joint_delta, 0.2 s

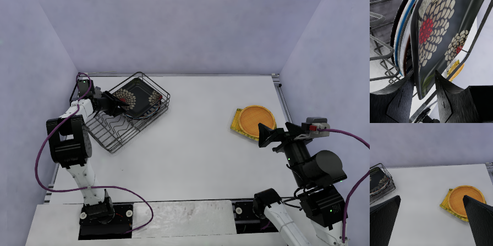R joints 17 21 56 -33 10 8, 186 -278 387, 99 12 3, 12 -98 -16, 92. L joints 10 113 78 -21 36 -49, 461 269 108, 55 -49 -67, 51 -44 74, 28. Camera -154 27 963, 52 -4 -85, -3 -100 2

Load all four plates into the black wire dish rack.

L504490520450494511501
